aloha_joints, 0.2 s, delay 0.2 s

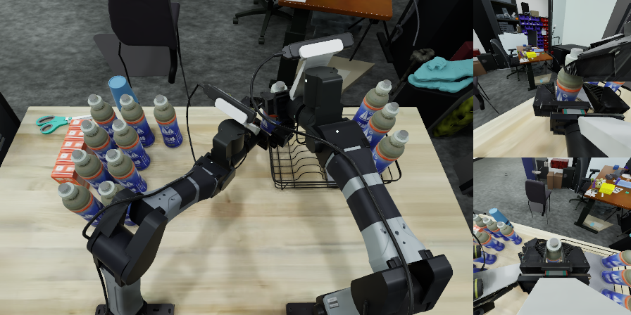R joints 13 92 92 -26 -4 -3, 493 -120 333, 86 27 -44, 31 -95 1, 38. L joints -36 112 75 36 5 -1, 489 -124 268, 76 -65 -1, -65 -76 1, 79. Camera -2 -5 848, 50 -2 -86, -1 -100 1
[-0.625, 1.959, 1.316, 0.628, 0.083, -0.009, 0.85, 0.223, 1.604, 1.600, -0.453, -0.075, -0.044, 0.41]

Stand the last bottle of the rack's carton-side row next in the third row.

[-0.625, 1.964, 1.317, 0.628, 0.069, -0.004, 0.26, 0.223, 1.605, 1.600, -0.455, -0.074, -0.045, 0.00]
